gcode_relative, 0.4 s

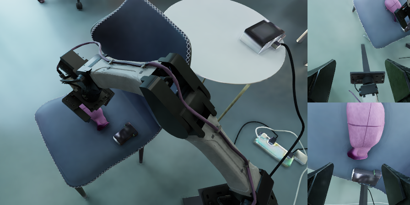R 359 101 548, 15 30 -94, 71 -70 -11, 86. L 280 332 899, 45 -1 -89, 0 -100 1, 87. Camera 31 -6 1162, 47 -16 -87, -19 -98 8

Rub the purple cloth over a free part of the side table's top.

T1 G91 G1 X1.0 Y1.2 Z-1.1 A0.2 B-0.1 C-1.1 S87.0
